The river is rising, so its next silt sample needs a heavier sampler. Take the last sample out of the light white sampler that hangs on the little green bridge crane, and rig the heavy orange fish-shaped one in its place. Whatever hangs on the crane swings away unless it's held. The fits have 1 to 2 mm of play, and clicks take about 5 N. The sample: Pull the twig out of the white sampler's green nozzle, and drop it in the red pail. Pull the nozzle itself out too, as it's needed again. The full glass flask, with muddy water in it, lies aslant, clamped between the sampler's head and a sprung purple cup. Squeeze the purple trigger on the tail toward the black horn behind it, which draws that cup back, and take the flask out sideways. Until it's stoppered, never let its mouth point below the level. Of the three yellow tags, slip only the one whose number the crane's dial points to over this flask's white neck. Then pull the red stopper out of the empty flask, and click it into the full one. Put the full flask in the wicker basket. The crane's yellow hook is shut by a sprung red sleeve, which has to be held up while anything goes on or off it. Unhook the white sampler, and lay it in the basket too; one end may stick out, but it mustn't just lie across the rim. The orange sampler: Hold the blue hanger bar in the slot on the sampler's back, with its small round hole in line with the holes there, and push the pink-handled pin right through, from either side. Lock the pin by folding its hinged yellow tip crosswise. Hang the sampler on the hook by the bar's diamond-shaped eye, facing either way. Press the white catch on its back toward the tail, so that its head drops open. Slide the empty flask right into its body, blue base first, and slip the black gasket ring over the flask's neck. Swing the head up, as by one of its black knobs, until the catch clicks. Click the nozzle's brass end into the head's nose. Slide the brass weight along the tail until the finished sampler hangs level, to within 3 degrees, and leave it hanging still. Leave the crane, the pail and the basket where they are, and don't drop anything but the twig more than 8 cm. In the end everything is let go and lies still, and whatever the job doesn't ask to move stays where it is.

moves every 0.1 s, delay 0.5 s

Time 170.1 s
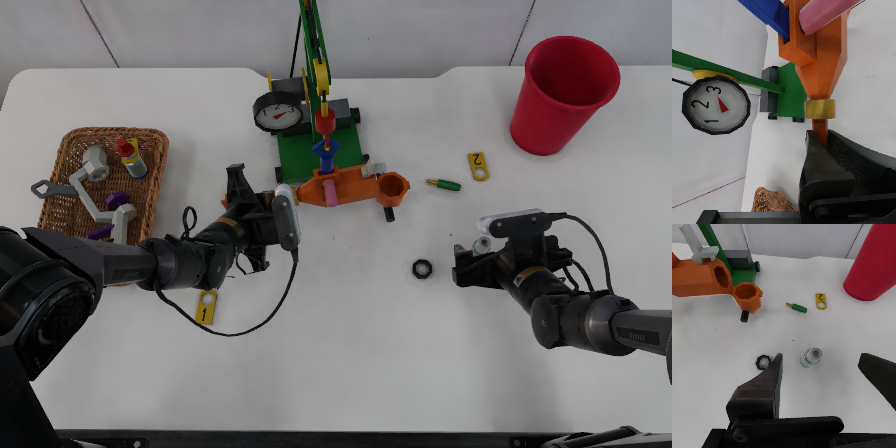C564 R558687334488571569599500517096 L474689355529563572516571432016

R500516509
R499509508
R499503507
R499499506
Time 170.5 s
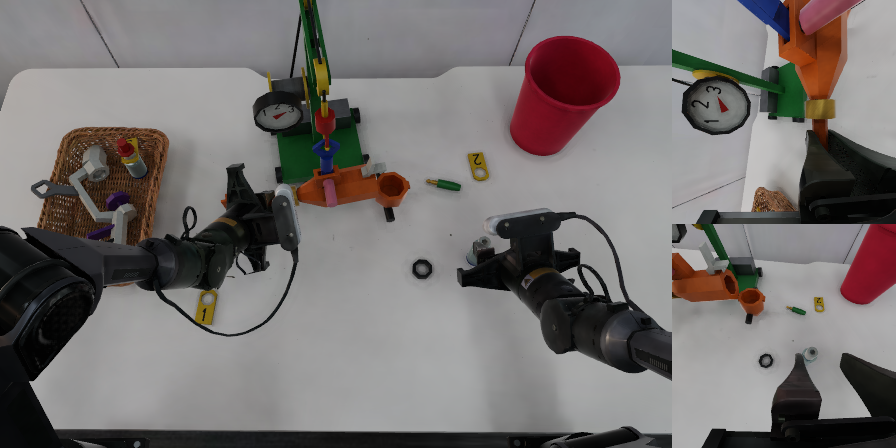C564 R559683332487571570598501518046 L474689355529563572516571432016

R500499505
R500499505
R500499505
R499499504
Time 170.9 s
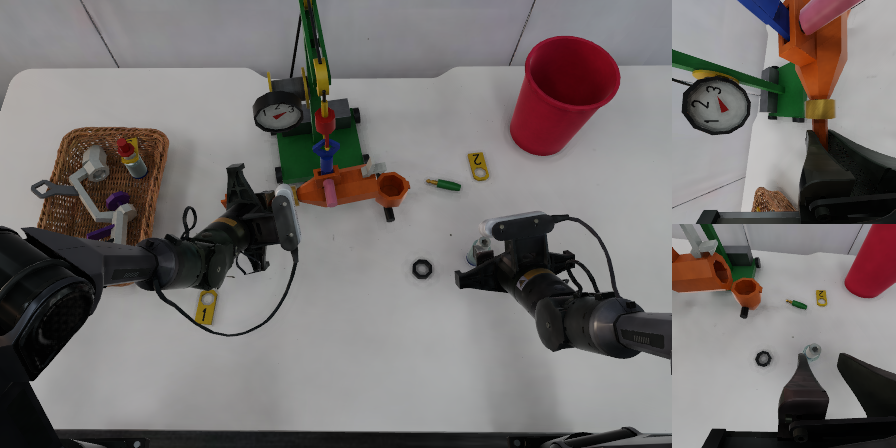C564 R559687333487572568598501518043 L474689355529563572516571432016

R499498503
R500499502
R500500501
hold
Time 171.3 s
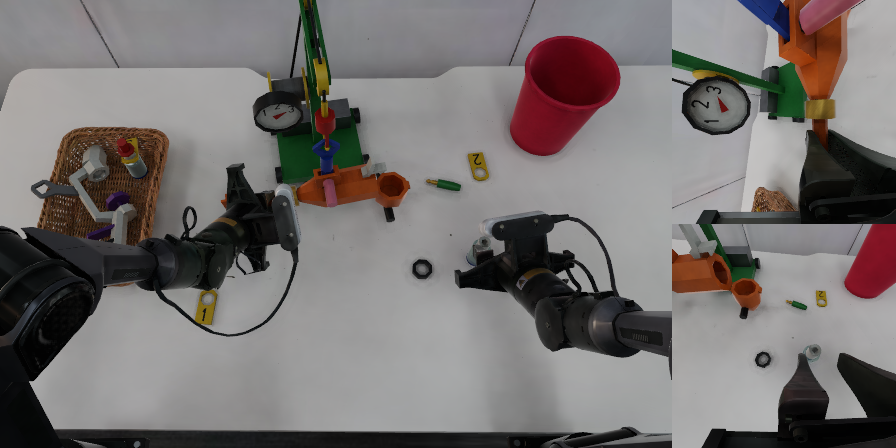C564 R559688333487572568598501518043 L474689355529563572516571432016

hold
hold
R500500500500500500460
R500500500500500500460
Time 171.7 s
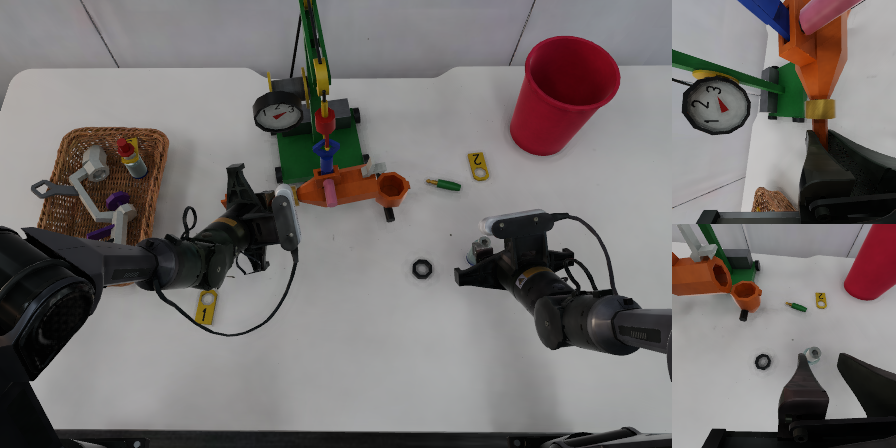C564 R559687334487571569598501518043 L474689355529563572516571432016

R500500500500500500473
R500500500500500500493
hold
hold
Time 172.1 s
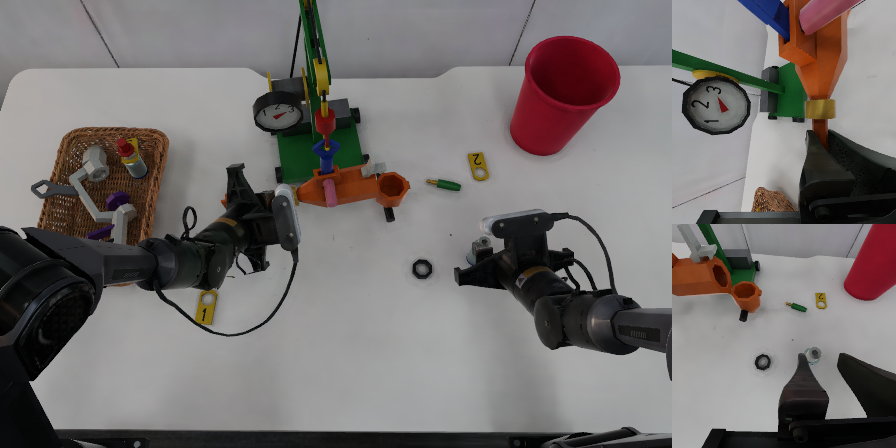C564 R559687334487571569598501518035 L474689355529563572516571432016

hold
hold
hold
R500490500
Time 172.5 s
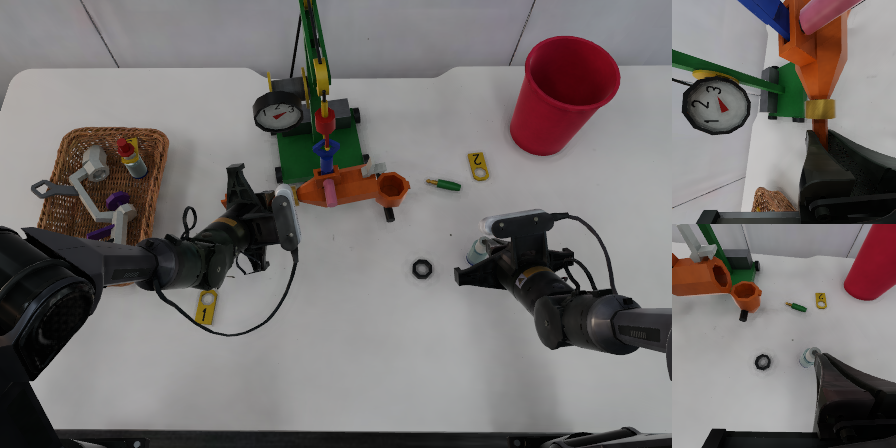C564 R559687334487571569598501518000 L474689355529563572516571432016

R500480500
R499477503497506504500
R499479505493511508500
R497486507487517514500
R495493509485519520500
R493497504489512516500
R494500499494506509500
R496503496496501503500
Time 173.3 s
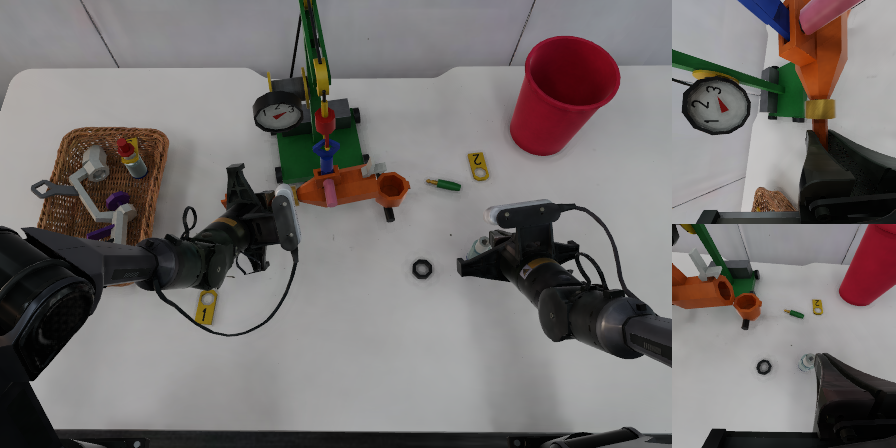C564 R559682336488571570599503514000 L474689355529563572516571432016

R497503496
R497503496
R497502497
R498501498
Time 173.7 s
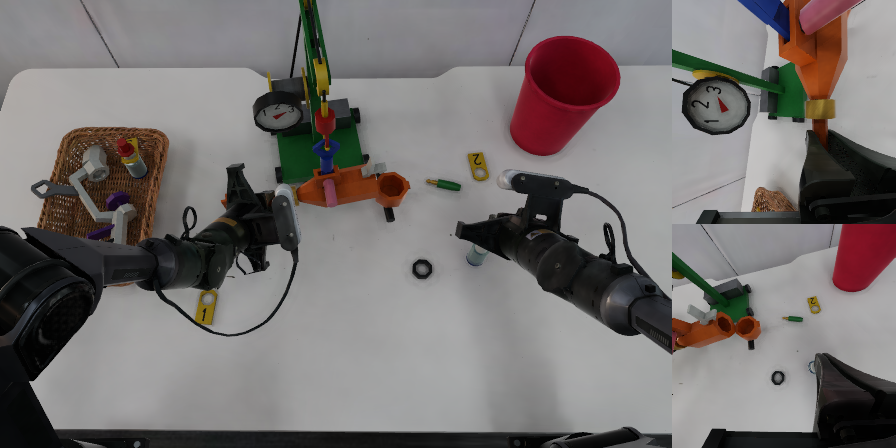C564 R558678340488576564598521494000 L474689355529563572516571432016

hold
hold
hold
R497517515494509506500
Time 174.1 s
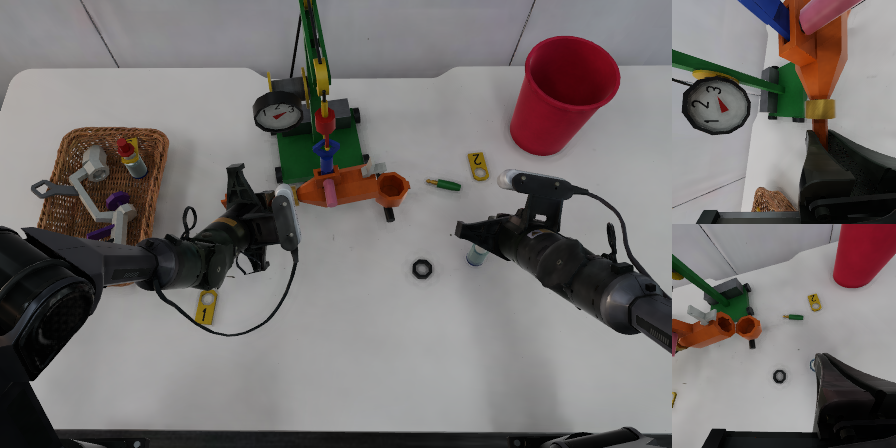C564 R558678339487577563597522493000 L474689355529563572516571432016

R494534530487517512500
R494529529485522520500
R496515516489516515500
R498503505493510507500
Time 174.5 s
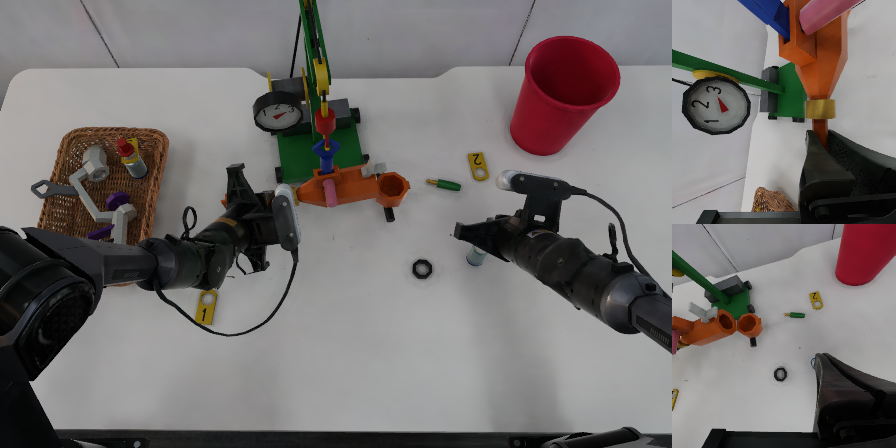C564 R557679339486577562597522494000 L474689355529563572516571432016

R496500505490512508500
R495499508484517513500
R495498511480522518500
R496497510478524521500
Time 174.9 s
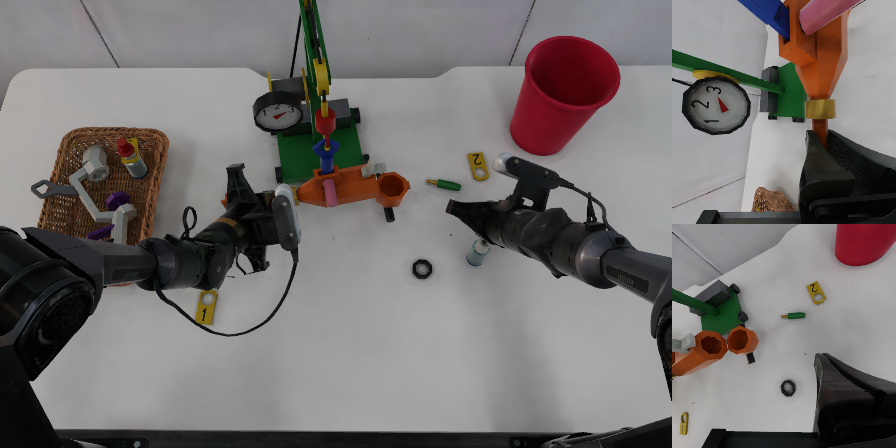C564 R556687346485583554591532476000 L474689355529563572516571432016

R495496508479523521500
R493493506479521523500
R492491505479521524500
R493487503478520525500
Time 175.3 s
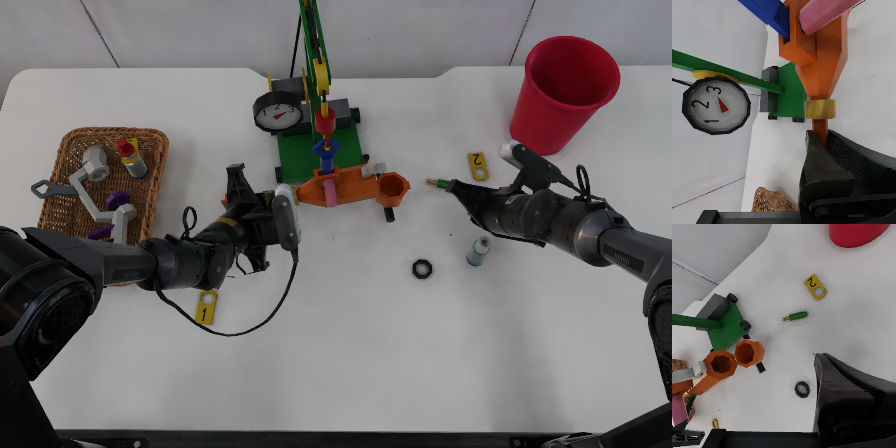C564 R554687349482586547582540459000 L474689355529563572516571432016

R493484502478519526500
R493482501479518527500
R493481500480518527500
R486484507481517524500
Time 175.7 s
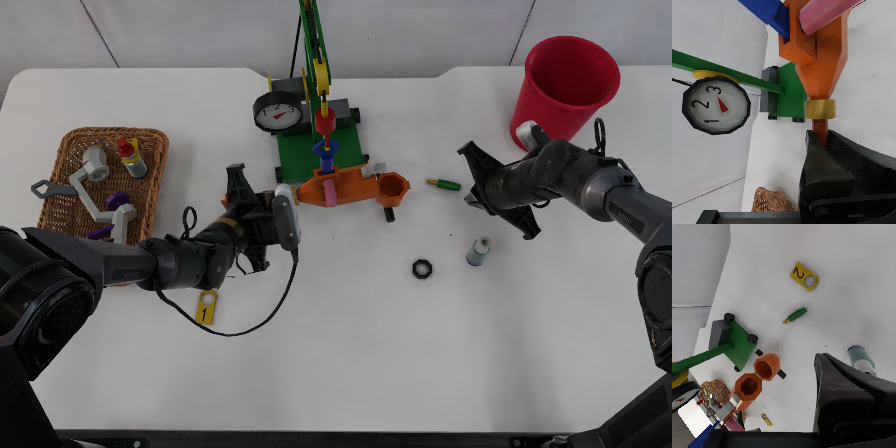C564 R553685354471590532558543431000 L474689355529563572516571432016

R480488515482517521500
R477493516486514515500
R476497513489511511500
R477499505493506507500
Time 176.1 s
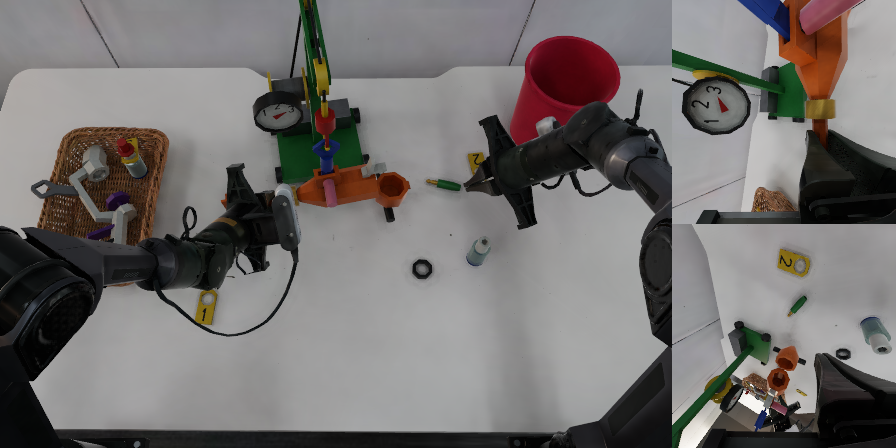C564 R552680356452585520529537412000 L474689355529563572516571432016

R477500500496503504500
R484500498497501502500
R490500498
R495500499
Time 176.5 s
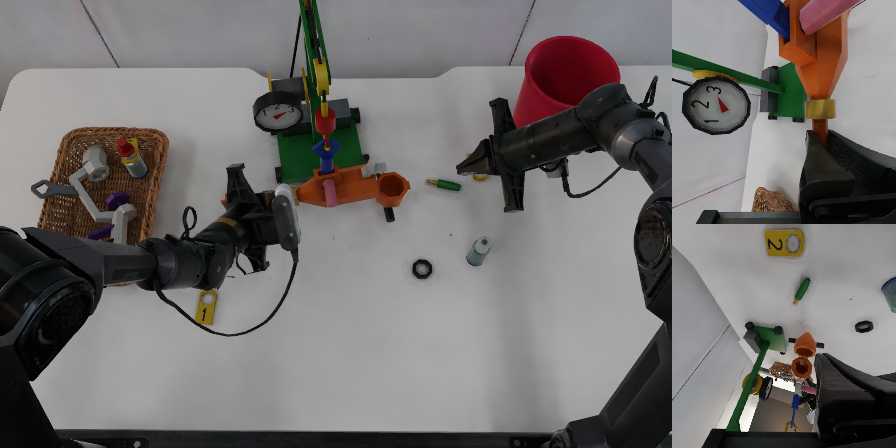C564 R548677361439577517505525403000 L474689355529563572516571432016

R496500500
R496500500
R496500499
R497500500
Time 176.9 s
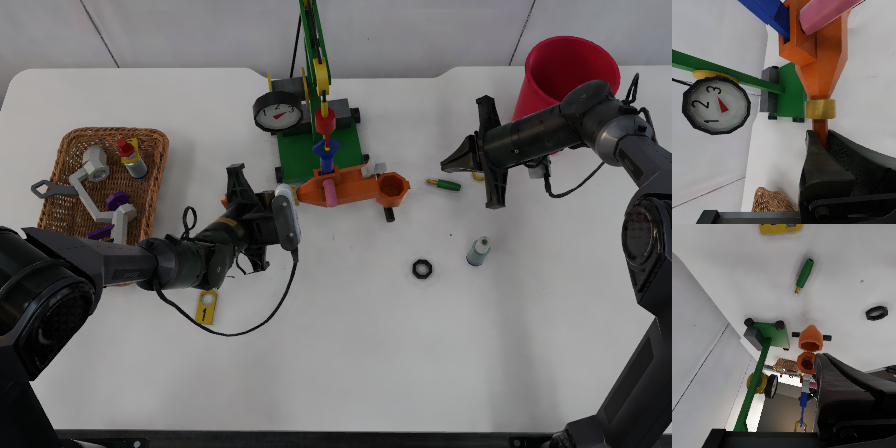C564 R543677362436575515501521402000 L474689355529563572516571432016

hold
hold
hold
hold
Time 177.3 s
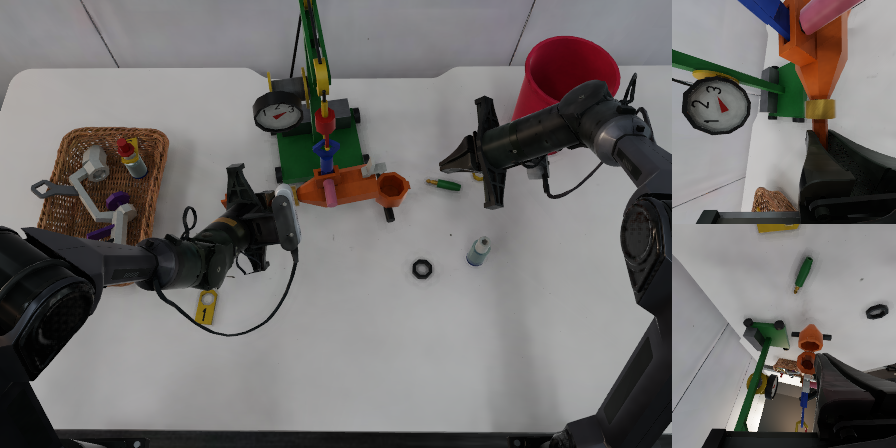C564 R542677362436575515501520402000 L474689355529563572516571432016

R503502498503499497540
R506504496505497495540
R511507492509493489540
R516508490513489484540
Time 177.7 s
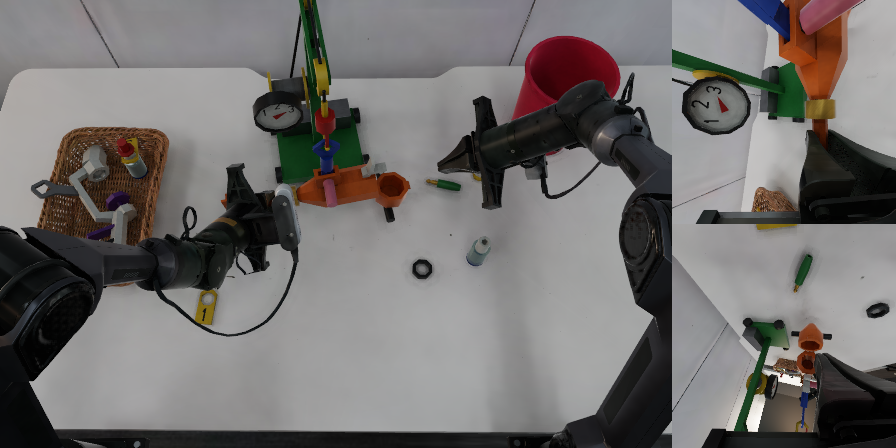C564 R542677362436575515500520402000 L474689355529563572516571432016

R522510487517485479538
R526512486519483476522
R527512487521482475506
R527511489521481474500
R526509491521480474500
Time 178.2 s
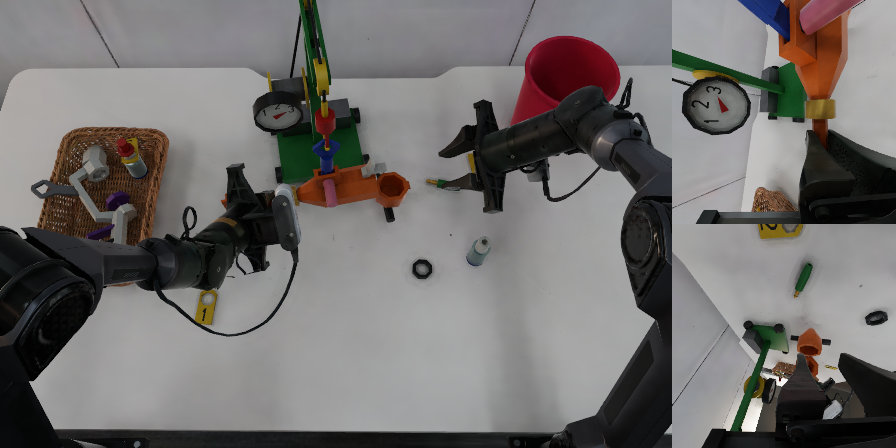C564 R543679361440578517504525403053 L474689355529563572516571432016

R525507492520479474500
R522506490519478474500
R519506488518477473500
R516504485518476473500
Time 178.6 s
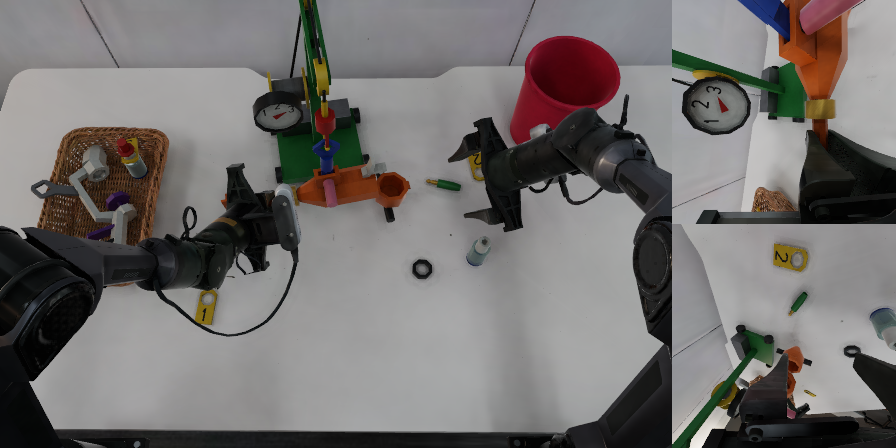C564 R550683356456587525527539412083 L474689355529563572516571432016

R514503485518476474500
R510500484518475475500
R506499485518475476500
R503497485518474477500
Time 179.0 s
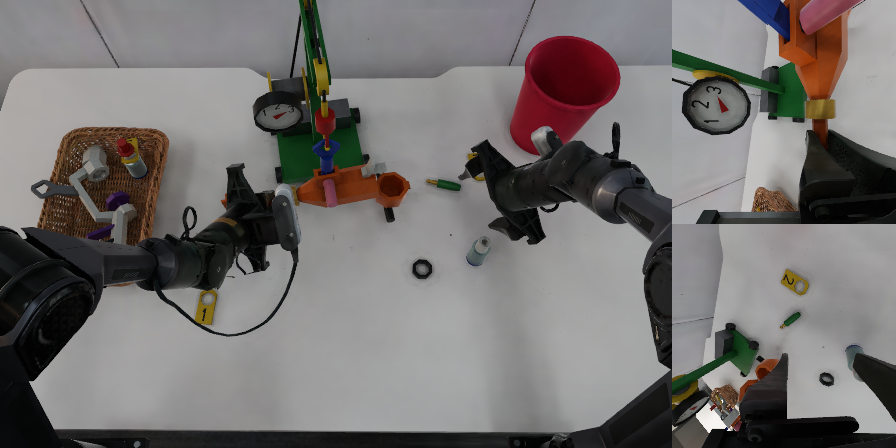C564 R557686353471590534552544427083 L474689355529563572516571432016

R501496485517473477500
R499495485518473478500
R498495484518474478500
R496494485517477482500
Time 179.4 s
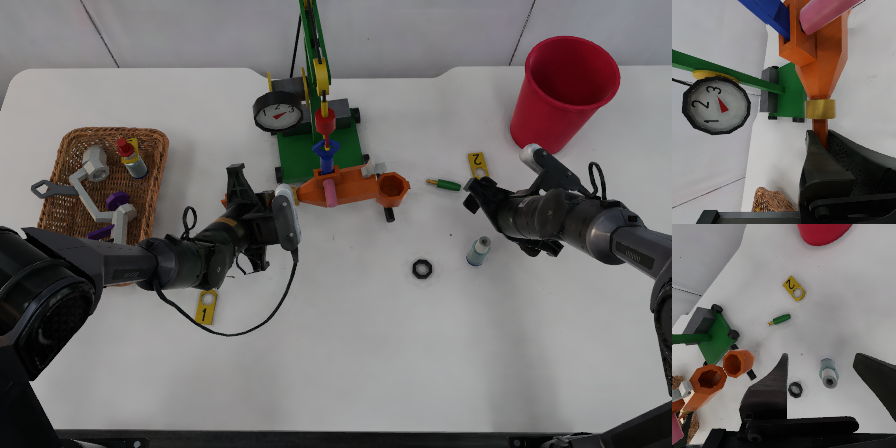C564 R561689346487588546582536455083 L474689355529563572516571432016

R494494487516477483500
R494493491513481487500
R495493493510485490500
R496494497507491494500
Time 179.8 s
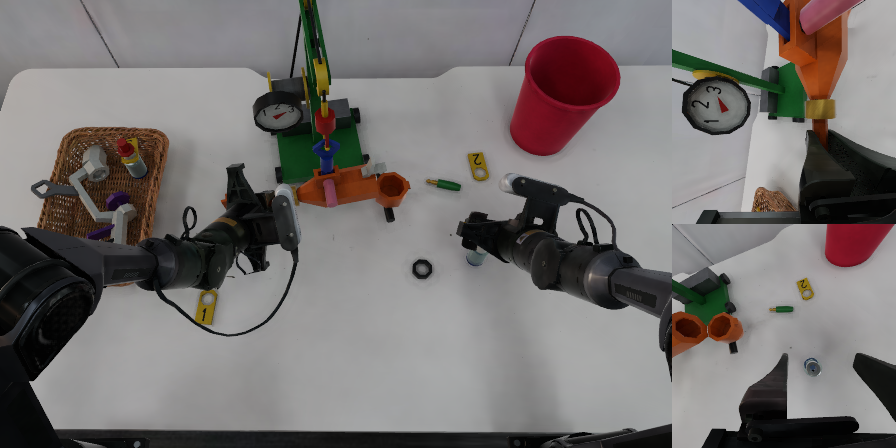C564 R561689340491581558597520486083 L474689355529563572516571432016

R497495499504494497500
R498496500503496498500
R499497500502497499500
R500497500
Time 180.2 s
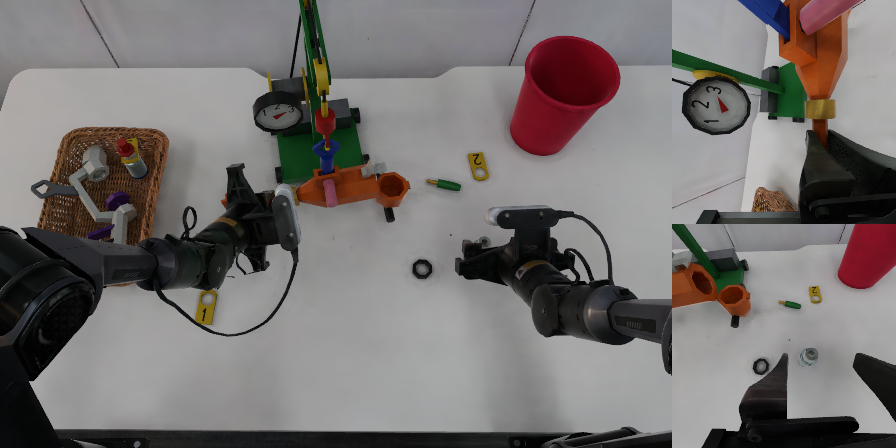C564 R560689335490574567599505509083 L474689355529563572516571432016

R500497500
R500497500
R501498500
hold
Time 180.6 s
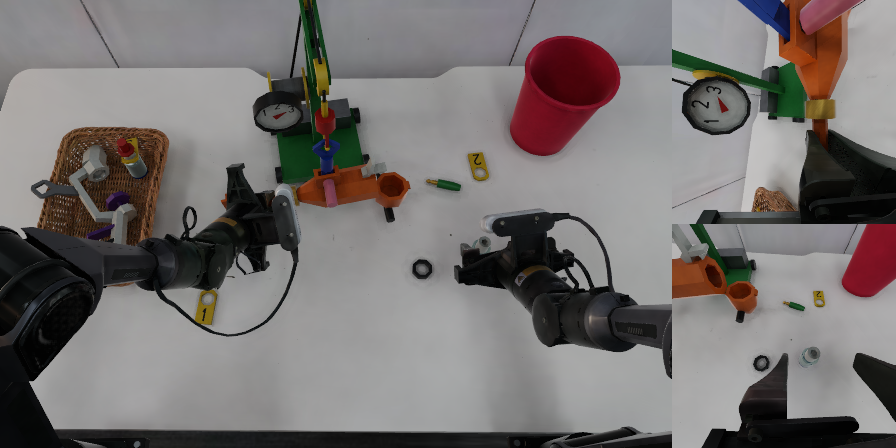C564 R559688334488572569599502515083 L474689355529563572516571432016

hold
hold
hold
R499507504500501499460
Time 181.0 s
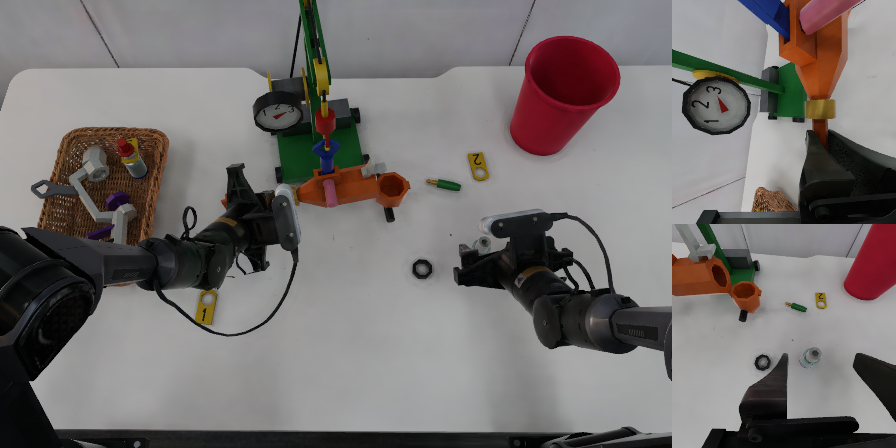C564 R559688334487571569598501517083 L474689355529563572516571432016

R498514508500501499460
R498519510500500499474
R497520512500500500493
R497517512
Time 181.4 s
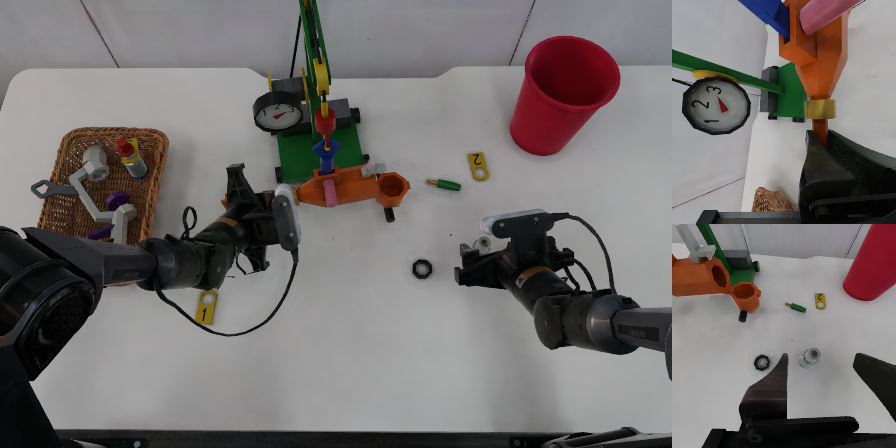C564 R559687334487571570598501517083 L474689355529563572516571432016

R496516512
R497510508
R498505506
R498502503
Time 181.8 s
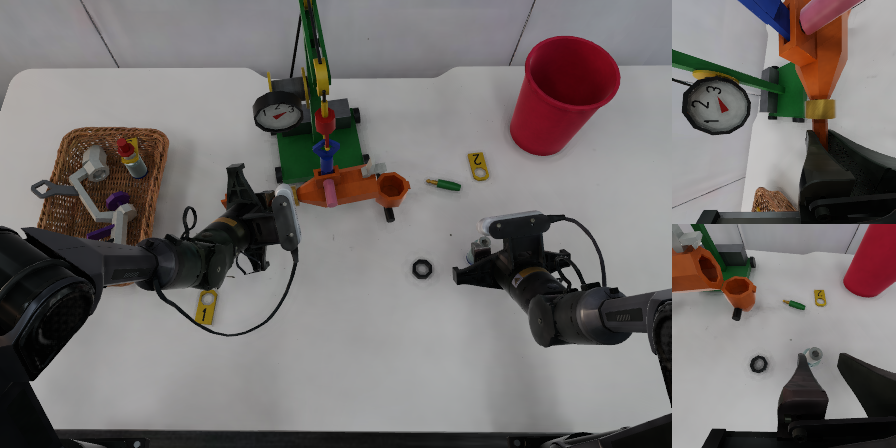C564 R559692336489571569599500516043 L474689355529563572516571432016

R498502503
R499502503
R499502502
R499502502
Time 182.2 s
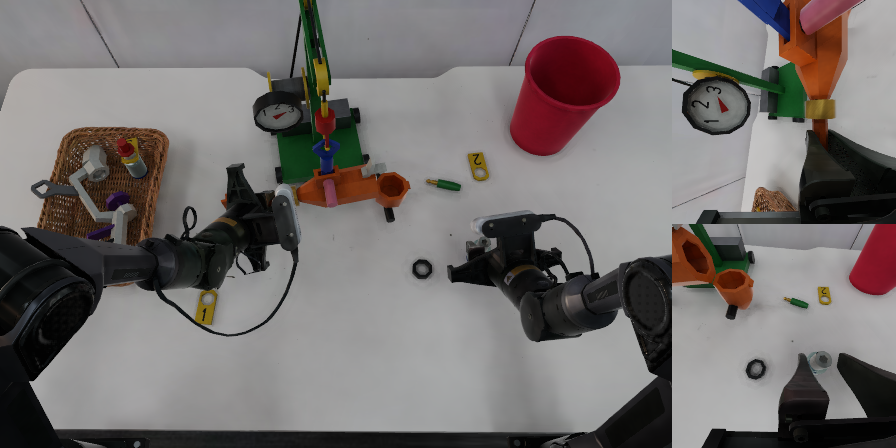C564 R559696338489571570599500516042 L474689355529563572516571432016

hold
hold
hold
hold
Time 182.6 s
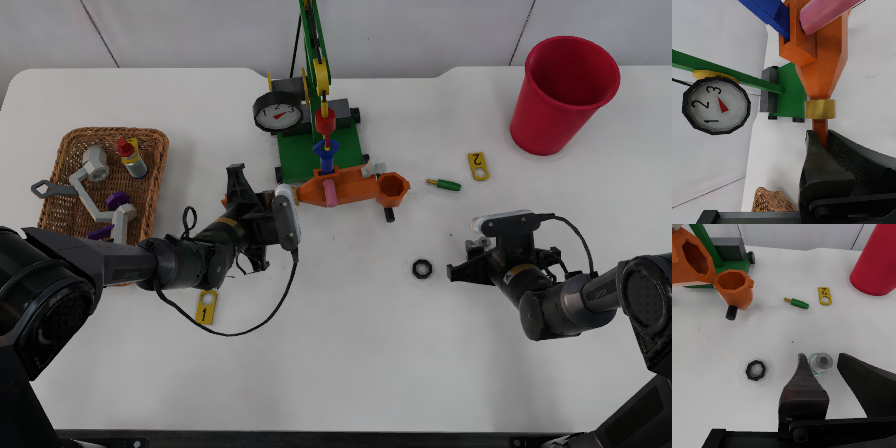C564 R558696339488571570599500516042 L474689355529563572516571432016

hold
R500500500500500500460
R500500500500500500460
R500500500500500500474
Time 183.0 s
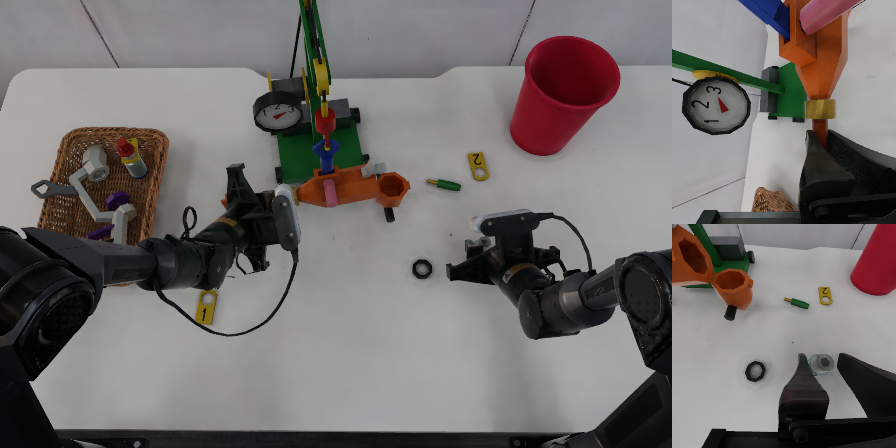C564 R558697339488571570599500516042 L474689355529563572516571432016

R500500500500500500482
R500500500500500500482
R500500500500500500482
hold
hold
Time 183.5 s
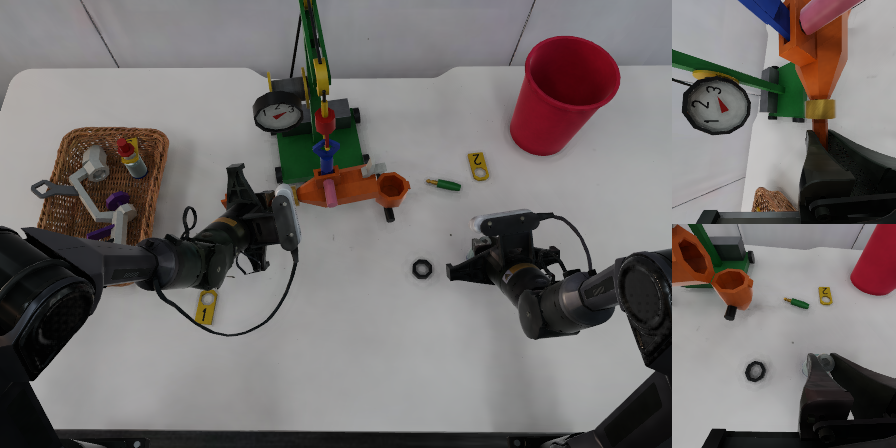C564 R558697339488571570599500516019 L474689355529563572516571432016

R500490500
R500480500
R497476503496505504490
R496477506492510509490
R493484508488517515490
R491490508485521519490
R488493509483523522490
R487492509482524524490
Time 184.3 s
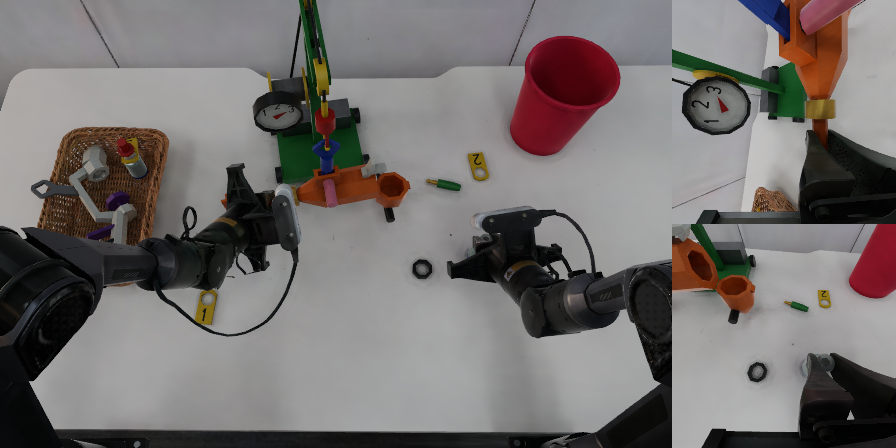C564 R558693339488571570599501516020 L474689355529563572516571432016

R485491509481523525490
R485492508481522524490
R488494508479523523490
R490495507478523522490
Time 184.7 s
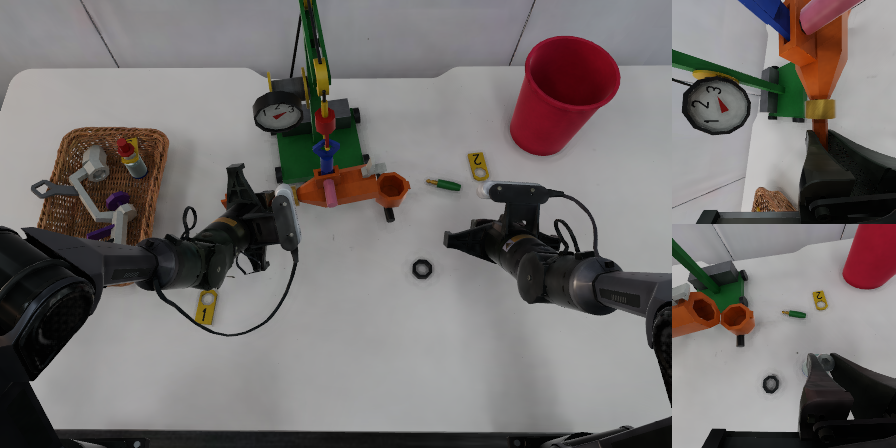C564 R556688343489577563599516497020 L474689355529563572516571432016

R490494507478521523490
R488493507479521524490
R487492507479521525490
R487491507478521525490
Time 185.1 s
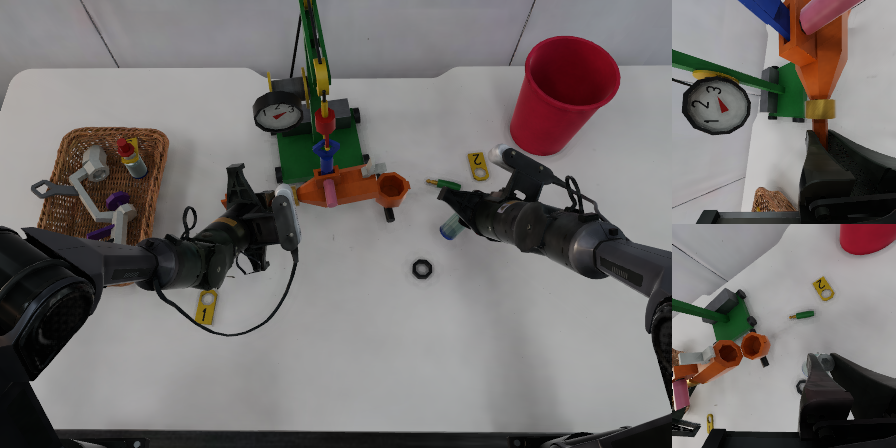C564 R551685348482583553588538471020 L474689355529563572516571432016

R486490508478521526490
R484489509477520526490
R481494511477519526490
R479498512477518526490
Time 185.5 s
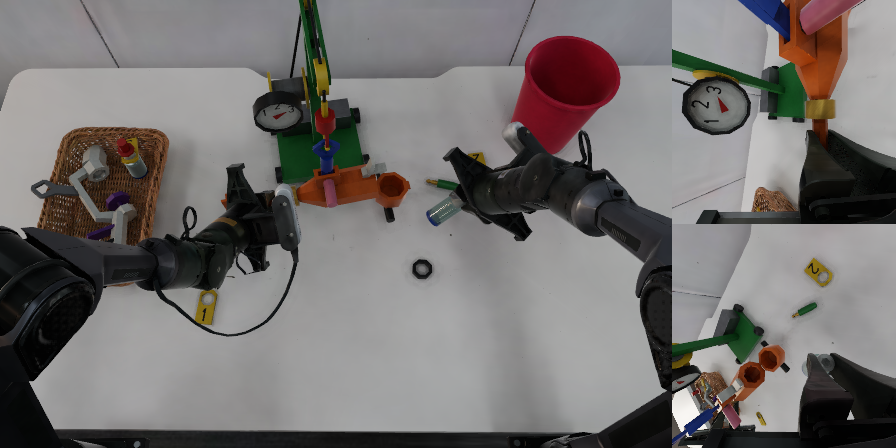C564 R548683352472588538564547439020 L474689355529563572516571432016

R479502510478516523490
R480503509480514521490
R481502506484511516490
R482500503488508513490
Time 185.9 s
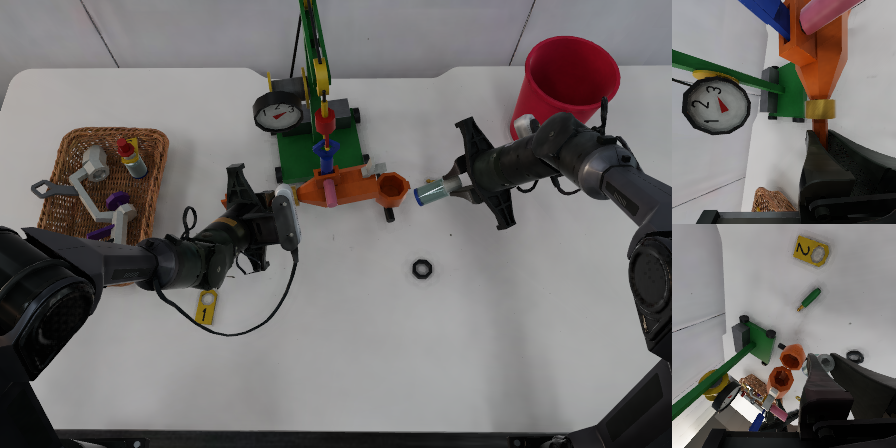C564 R545680358457586528533543416020 L474689355529563572516571432016

R481498499492504509490
R480497496495502507490
R484495495497500505490
R487495495498499504490
